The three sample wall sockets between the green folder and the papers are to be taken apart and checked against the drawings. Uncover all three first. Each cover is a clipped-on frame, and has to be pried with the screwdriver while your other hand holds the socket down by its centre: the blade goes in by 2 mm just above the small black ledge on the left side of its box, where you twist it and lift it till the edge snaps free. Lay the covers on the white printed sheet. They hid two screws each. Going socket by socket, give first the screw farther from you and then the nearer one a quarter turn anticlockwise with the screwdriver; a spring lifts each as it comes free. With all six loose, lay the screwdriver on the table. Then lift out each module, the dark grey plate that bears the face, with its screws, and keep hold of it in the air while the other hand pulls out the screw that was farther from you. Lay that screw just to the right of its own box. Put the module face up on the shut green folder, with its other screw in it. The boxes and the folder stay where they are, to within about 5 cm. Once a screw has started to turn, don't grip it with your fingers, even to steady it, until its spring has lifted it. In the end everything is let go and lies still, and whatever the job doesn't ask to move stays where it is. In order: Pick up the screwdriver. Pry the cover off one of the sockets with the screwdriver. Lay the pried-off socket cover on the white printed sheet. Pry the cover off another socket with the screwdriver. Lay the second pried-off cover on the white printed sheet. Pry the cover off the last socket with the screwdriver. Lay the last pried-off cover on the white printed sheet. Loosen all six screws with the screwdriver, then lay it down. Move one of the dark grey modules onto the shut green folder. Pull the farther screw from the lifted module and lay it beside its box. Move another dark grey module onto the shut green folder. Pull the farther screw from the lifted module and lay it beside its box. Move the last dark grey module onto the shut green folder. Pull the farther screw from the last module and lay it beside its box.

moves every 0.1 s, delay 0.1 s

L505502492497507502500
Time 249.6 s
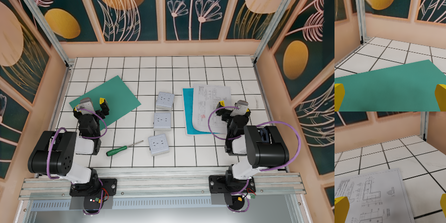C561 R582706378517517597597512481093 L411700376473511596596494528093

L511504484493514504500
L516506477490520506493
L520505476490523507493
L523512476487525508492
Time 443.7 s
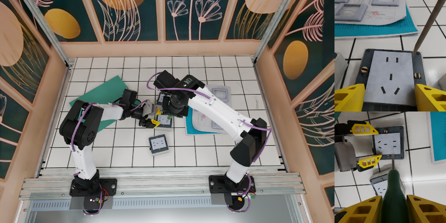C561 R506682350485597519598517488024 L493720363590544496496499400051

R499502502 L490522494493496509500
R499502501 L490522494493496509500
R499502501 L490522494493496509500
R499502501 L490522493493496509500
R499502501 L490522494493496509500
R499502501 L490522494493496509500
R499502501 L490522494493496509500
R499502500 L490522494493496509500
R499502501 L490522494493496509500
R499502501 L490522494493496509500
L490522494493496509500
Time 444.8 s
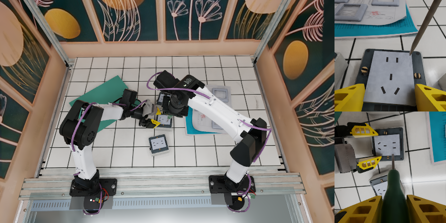C561 R506682351486597520598517487024 L493720363590544496496499400051

L490522494493496509500
L490522494493496509500
L490522494493496509500
L490522494493496509500
R496499499 L490521494493496509500
R493500499499499501490 L490522494493496509500
R490501498498499501490 L490522494493496509500
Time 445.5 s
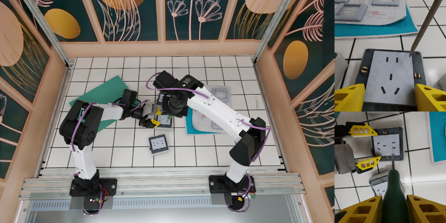C561 R506683351486597519598516487024 L493720363590544496496499400051

R491500497 L490522494493496509500
R491500496497499501490 L490522494493496509500
R491500496496499502490 L490522494493496509500
R492501495496499502490 L490522494493496509500
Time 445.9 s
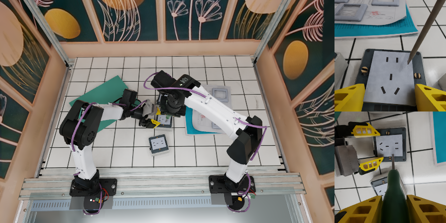C561 R504684352486597519598516488024 L493720363590544496496499400051

R495503493496499501490 L490522494493496509500
R497502493497500501490 L490522494493496509500
R498501493 L490522494493496509500
R498501493 L490522494493496509500
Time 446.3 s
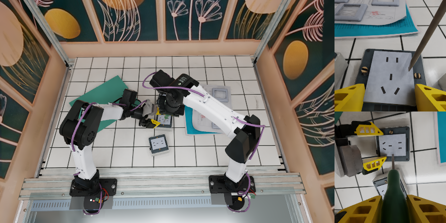C561 R503684352485597518598517488024 L493720363590544496496499400051

R498501493 L490522494493496509500
R498501493 L490522494493496509500
R499501494 L490522493493496509500
R500501496 L490521494493496509500
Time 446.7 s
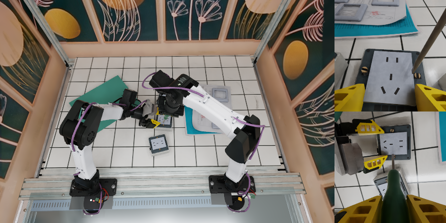C561 R502684351484597517598518488024 L493720363590544496496499400051

R501501497 L490522494493496509500
R502501498 L490522494493496509500
R502501498 L490522494493496509500
R502501498 L490522494493496509500
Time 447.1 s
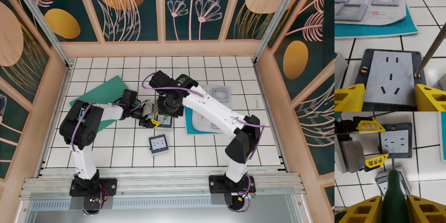C561 R501684351484597516597518487024 L493720363590544496496499400051

R502501499 L490522494493496509500
R502501499 L490522494493496509500
L490522494493496509500
L490522494493496509500
L490522494493496509500
L490522494493496509500
L490522494493496509500
R500500500500499499490 L490522494493496509500
R501501499 L490522494493496509500
R500501498 L490522494493496509500
R501502498 L490522494493496509500
R501502499 L490522494493496509500
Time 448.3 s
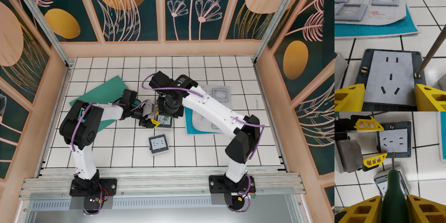C561 R502685350485598515598517487024 L493720363590544496496499400051

R501500500 L490522494493496509500
R500499500 L490522494493496509500
L490522494493496509500
R500498501 L490522494493496509500
L490522494493496509500
L490522494493496509500
L490522494493496509500
L490522494493496509500
L490522494493496509500
L490522494493496509500
L490522494493496509500
L490522494493496509500
L490522494493496509500
L490522494493496509500
L490522494493496509500
R500500500 L490522494493496509500
R499501501500500499490 L490521494493496509500
R499502501 L490522494493496509500
R500503501 L490522494493496509500
R499505502499500498490 L490522494493496509500
R499507502 L490522494493496509500
R499507502 L490522494493496509500
R499507502 L490522493493496509500
R499507502 L490522494493496509500
R499507502 L490522494493496509500
R499507502 L490522494493496509500
R499506502 L490522494493496509500
R499505502 L490522494493496509500
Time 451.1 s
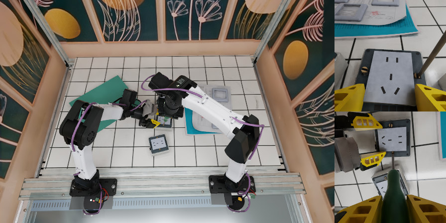C561 R502686350486598514598516488024 L493720363590544496496499400051

R499504502 L490522494493496509500
R499504502 L490522494493496509500
R499504501 L490522494493496509500
R500504501 L490522494493496509500
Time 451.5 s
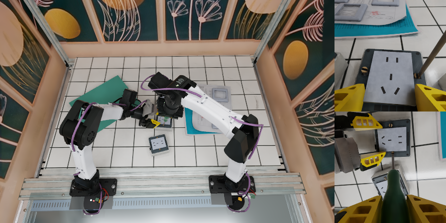C561 R502686350486598514598516488024 L493720363590544496496499400051

R500504501 L490522494493496509500
R503504505501501498490 L490522494493496509500
R505505509504502497490 L490522494493496509500
R505504511505502497490 L490522494493496509500
R505504513505503497490 L490522494493496509500
R505504513505503497490 L490522494493496509500
R505504513505502497490 L490521494493496509500
R504504512505502497490 L490522494493496509500
R504503512505502498490 L490522494493496509500
R504506501500501498490 L490522494493496509500
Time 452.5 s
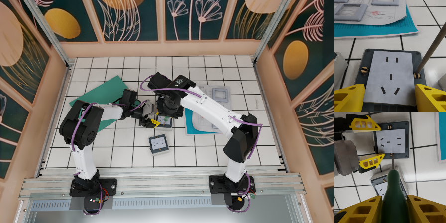C561 R502686350487598515598515488024 L493720363590544496496499400051

R506510491495500497490 L490521494493496509500
R506510491495500496490 L490522494493496509500
R506510492497480494490 L490522494493496509500
R505510493500459491490 L490521494493496509500
R505510493502442489490 L490522494493496509500
R505510493503434487490 L490522494493496509500
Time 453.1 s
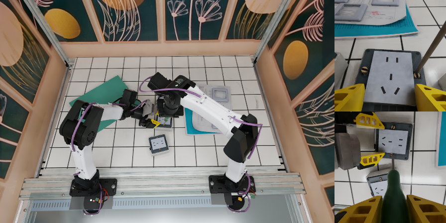C561 R502686350487598515599511508024 L493720363590544496496499400051

R505510493504429487490 L490522494493496509500
R505509493504427487490 L490522494493496509500
R505509493505426486490 L490522494493496509500
R505509493505426486490 L490522494493496509500
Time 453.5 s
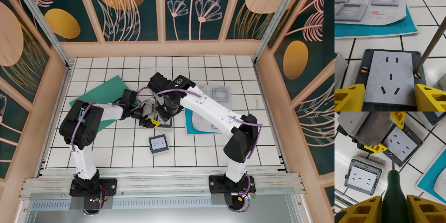C561 R502687350487598515574499567024 L493720363590544496496499400051

R506509494505423486490 L490522494493496509500
R504509493505418486490 L490522493493496509500
R503509492503434488490 L490522492493497508500
R502509491501450491490 L490522492493497508500
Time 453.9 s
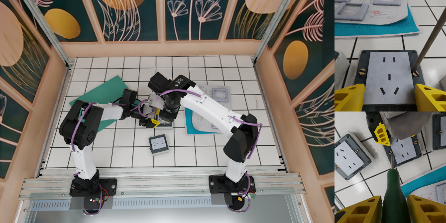C561 R504687351489598516521487597026 L493720364590544496497499400051

R499505490499471495490 L490522491493497508500
R496502489498487499490 L490522491493497508500
R495497490499492501490 L490522491493497508500
R495492490501493503490 L490522491493497508500
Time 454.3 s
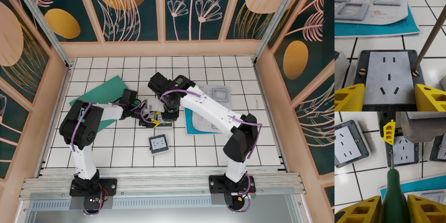C561 R504687351489598516506485599026 L493720364590544496497499400051

R495486490502493504490 L490522491493497508500
R497481489503493505490 L490522491493497508500
R498477488503493506490 L490522491493497508500
R498473487504493507490 L490522491493497508500
R498473487504493507490 L490522491493497508500
R498473488504493507490 L490522491493497508500
R498473488504493507490 L490522491493497508500
R498473488504493507490 L490522491493497508500
R498473488504493507490 L490522491493497508500
R498473488504493507490 L490522491493497508500
R499473488504493507490 L490522491493497508500
R500474489504494507490 L490522491493497508500
R500475491504495507490 L489522492494497509500
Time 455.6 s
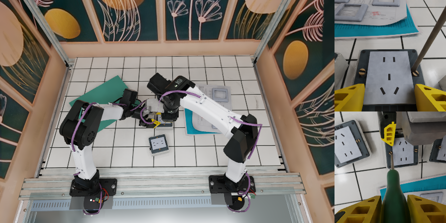C561 R503686350488598517503483599026 L494720363590543494495498400051

R502479494503497506490 L488523495494496510500
R502482497503498505490 L485526498494494511500
R503487499502500504490 L483529500495492513500
R502490500502501503490 L481533500494492514500
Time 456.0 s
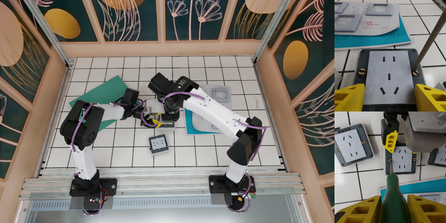C561 R503683348484597518500482598026 L496717361592539491491498400051

R502493500 L480535500494491515500
R502493501 L480535500494491515500
R502493501 L480535500494491515500
R502493501 L479535501494491515500
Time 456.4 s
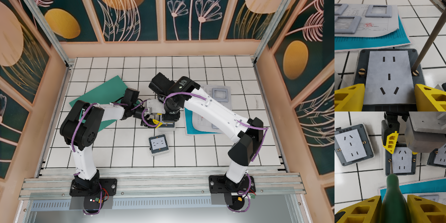C561 R503682348484597518499482598026 L496717361592539490490498400051

R501493501 L479536501494491515500
R501496502 L479536501494491515500
R501499502501501501490 L479536501494491515500
R501502502 L479536501494491515500
R501505502 L479535501494491515500
R501507503 L479536501494491515500
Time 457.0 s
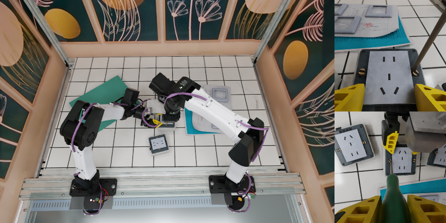C561 R503682348483597519499481598026 L496717361592539491490498400051

R500509503500501500490 L479535500494491515500
R500511503 L480535500494491515500
R499513504499501499490 L480535500493491514500
R499513504 L480534500493491514500
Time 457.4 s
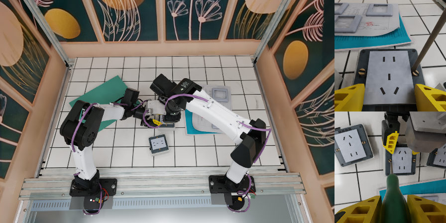C561 R503683348482596519499480598026 L496717361591540491491499400051

R499512504 L480533499493492514500
R500511503498501498490 L480533499493492514500
R500511503498501498490 L480532499493492513500
R500511503498502498490 L481532499493492513500
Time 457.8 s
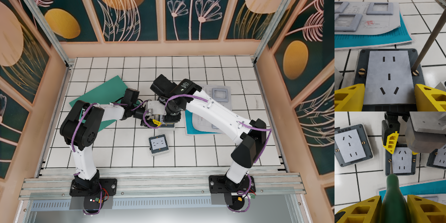C561 R503683348482596520498480598026 L496717362591540492491500400051

R500511503498502498490 L481532499493492513500
R500510503498502498490 L481532499493492513500
R501509502498502498490 L481531499493492513500
R501508502498502498490 L481530499493492513500
R501508502498502498490 L481530499493492512500
R500507502498502498490 L481530499493492512500
R500507502498502499490 L481530498493492512500
R500506502 L481529499493492512500
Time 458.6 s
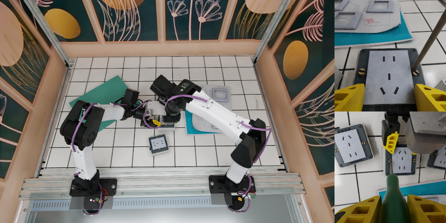C561 R503684348482596519498480598026 L495718361591541492492499400051

R501505502 L482527500493492512500
R501504502 L482526500494493511500
R501503502 L482525500494493511500
R501503501 L483525500494493511500
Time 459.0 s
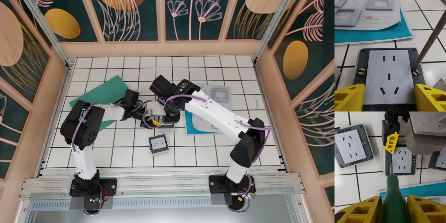C561 R503685348482597518498481598026 L495719361590542492492499400051

R501502501 L483524500494493511500
L483524500494493511500
L483524500494493511500
R501504501 L483523500494493511500
R501506501 L483523500494493511500
R501509501 L483524500494493511500
R502511500 L483524500494493511500
R502513500 L483523500494493511500
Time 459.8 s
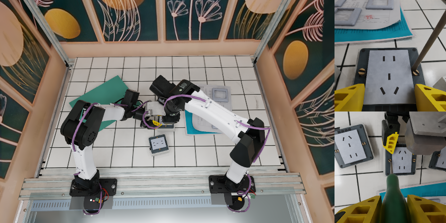C561 R503685348482597518498481598026 L495720361590542492492499400051

R501515501 L483523500493493511500
R501514501 L483523500493493510500
R501514501 L483523500493493510500
R501514501498508499490 L483523499493493510500
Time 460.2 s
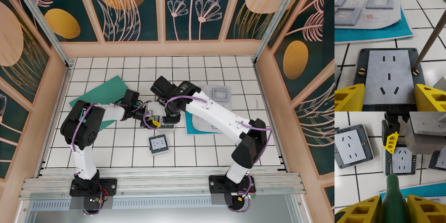C561 R503686348481596519498480598026 L495720361590543493492499400051

R501514501497515500490 L483523499493493510500
R501513501496522501490 L483523500493493510500
R501513501496527502490 L483523499493493510500
R501513501496529502490 L483523499493493510500
